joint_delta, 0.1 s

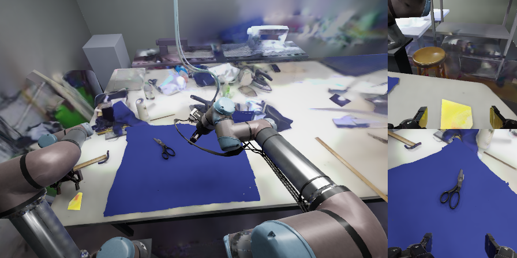R joints 97 -98 114 -126 -69 137, 465 -19 281, 27 38 -88, 81 -58 0, 75. L joints 116 -55 85 -68 -77 10, 317 669 78, -78 -14 -61, -17 98 0, 87. Camera -103 14 969, 67 -4 -74, -8 -100 -2

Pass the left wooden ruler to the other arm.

R500500500500500500501 L500499497501499500501
